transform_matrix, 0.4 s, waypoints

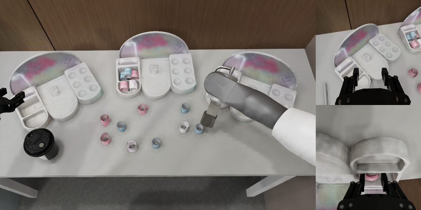R 604 -260 40, 51 -26 -82, 44 90 -1, 32. L 479 368 230, 81 -17 -56, -21 -98 -1, 46. Camera 122 -23 833, 46 0 -89, -1 -100 -1
right matrix: -0.739 0.443 0.507 0.604 0.360 0.896 -0.259 -0.260 -0.569 -0.010 -0.822 0.040; gripper: 0.032
left matrix: 0.545 -0.214 0.810 0.479 -0.124 -0.977 -0.174 0.368 0.829 -0.006 -0.559 0.230; gripper: 0.046

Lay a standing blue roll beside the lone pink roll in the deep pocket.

right matrix: -0.733 0.480 0.482 0.599 0.426 0.876 -0.225 -0.257 -0.530 0.041 -0.847 0.087; gripper: 0.045
left matrix: 0.545 -0.214 0.811 0.479 -0.125 -0.977 -0.174 0.368 0.829 -0.006 -0.559 0.229; gripper: 0.045
